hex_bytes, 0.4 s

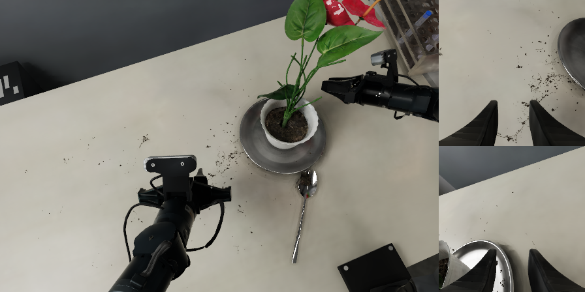R 255 668 431, -79 41 46, 61 56 55, 28. L -54 638 203, 10 70 70, 99 -12 -2, 27. Camera 749, 0 92 38, 100 0 0

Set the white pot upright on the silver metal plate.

7ED8707FA800800800B65800800800800800800B76
